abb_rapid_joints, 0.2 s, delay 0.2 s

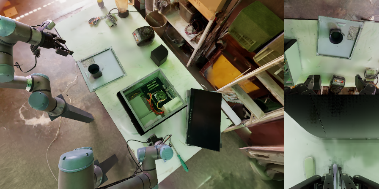R joints 63 -71 118 -129 -79 64, 495 -357 23, -5 22 -97, 100 -2 -5, 12. L joints 73 -126 111 -102 -81 -16, 375 372 440, 49 1 -87, -3 100 -1, 87. Camera 449 -277 1158, 16 23 -96, 83 -56 0
T_ROB_R: MoveAbsJ [62.6,-71.0,118.3,-128.6,-79.4,64.4], vmax, fine, tool0;
T_ROB_R: g_MoveTo 11.7;
T_ROB_L: MoveAbsJ [73.1,-126.2,111.1,-102.5,-81.3,-16.2], vmax, fine, tool0;
T_ROB_L: g_MoveTo 87.2;

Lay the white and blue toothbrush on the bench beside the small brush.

T_ROB_R: MoveAbsJ [62.6,-70.8,118.2,-128.6,-79.4,64.4], vmax, fine, tool0;
T_ROB_R: g_MoveTo 0.1;
